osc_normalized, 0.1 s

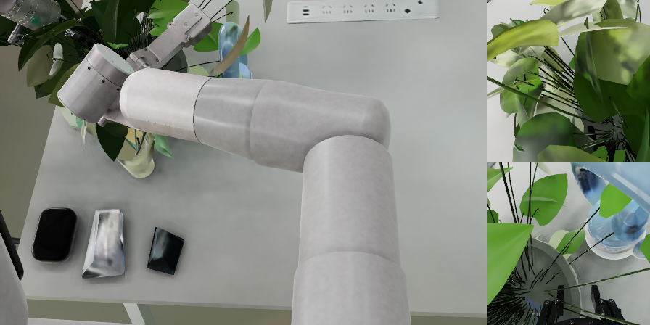R 524 33 111, 50 -12 -86, -64 -72 -28, 35. L 629 155 115, 22 -43 -88, -69 -70 17, 36. Camera 9 -211 857, 46 14 -88, 5 -99 -13

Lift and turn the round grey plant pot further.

[0.000, 0.000, 0.000, 0.000, 0.000, 0.000, 1.00, 0.000, 0.000, 0.000, 0.000, 0.000, 0.000, 1.00]
